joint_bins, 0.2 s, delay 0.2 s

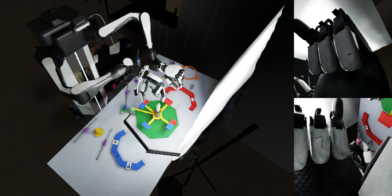R joints 2 -108 73 -74 -68 -35, 502 84 268, 31 -21 -93, -82 -55 -15, 85, tips 36 122 70, 37 12 77, 23 74 8, 39 72 -5, 53 72 -17. L joints 49 -52 62 -39 -72 84, 533 308 191, 66 -50 -56, 72 18 67, 15, tips 31 -93 69, 31 -50 72, 20 -74 9, 32 -73 -5, 47 -73 -20. Camera 792 -290 1024, -36 40 -84, 74 67 0

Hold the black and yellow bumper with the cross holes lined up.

120 123 133 118 127 121 249 128 128 128 128 128 128 128 128 128 128 128 128 128 128 128 128 128 128 128 128 128 0 128 128 128 128 128 128 128 128 128 128 128 128 128 128 128
